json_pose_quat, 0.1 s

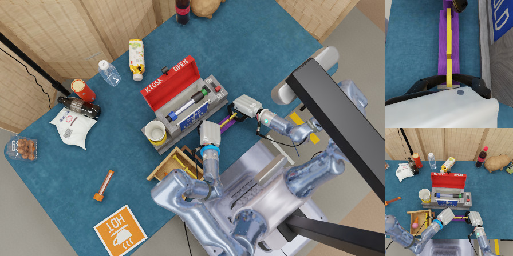R 331 -154 31, 1 51 -86, 100 -1 0, 6, tips -2 86 126, 1 117 132, -11 89 83, -29 88 79, -49 93 78. L 331 -17 52, 1 0 -100, 64 -77 1, 21, tips 8 72 133, 10 118 139, 16 85 84, 33 86 78, 51 92 73. Camera 204 194 1292, 16 -15 -98, -66 -75 1
{"right": {"position": [0.331, -0.154, 0.031], "rotation": [0.185, -0.686, -0.678, -0.190], "gripper": 0.006, "thumb": [-0.002, 0.086, 0.126], "index": [0.001, 0.117, 0.132], "middle": [-0.011, 0.089, 0.083], "ring": [-0.029, 0.088, 0.079], "little": [-0.049, 0.093, 0.078]}, "left": {"position": [0.331, -0.017, 0.052], "rotation": [0.002, 0.940, 0.342, 0.004], "gripper": 0.021, "thumb": [0.008, 0.072, 0.133], "index": [0.010, 0.118, 0.139], "middle": [0.016, 0.085, 0.084], "ring": [0.033, 0.086, 0.078], "little": [0.051, 0.092, 0.073]}}

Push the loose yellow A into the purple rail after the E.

{"right": {"position": [0.331, -0.146, 0.033], "rotation": [0.188, -0.685, -0.677, -0.193], "gripper": 0.000, "thumb": [-0.002, 0.085, 0.126], "ring": [-0.029, 0.088, 0.080]}, "left": {"position": [0.332, -0.017, 0.052], "gripper": 0.000, "index": [0.010, 0.117, 0.139]}}
